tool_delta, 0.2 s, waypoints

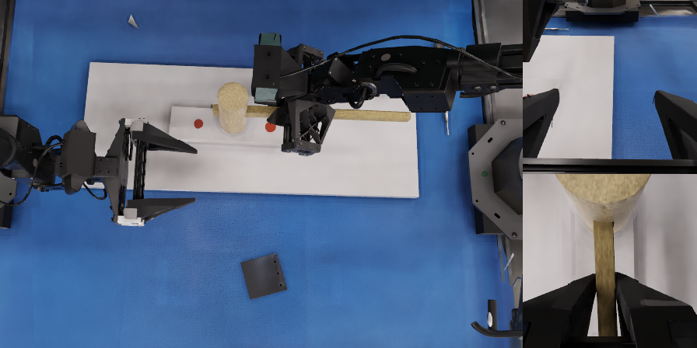R 41 693 241, -52 85 4, 5 -2 100, 10. L -82 671 139, 100 5 -2, -2 0 -100, 65. Camera 794, 4 98 21, 100 -4 0

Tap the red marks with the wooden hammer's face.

R493498509501496500490 L500500500500500500501
